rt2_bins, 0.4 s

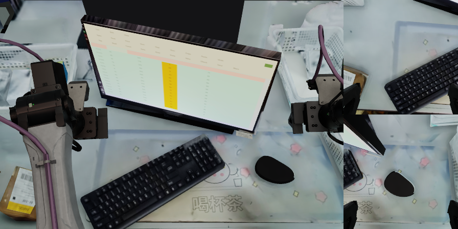R 274 -271 307, 48 0 -88, 0 -100 0, 90. L 275 279 298, 46 0 -89, 3 -100 1, 90. Camera -119 77 883, 59 -2 -81, -3 -100 0

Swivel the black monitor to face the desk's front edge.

0 139 142 117 125 101 129 56 145 99 120 125 104 116 57
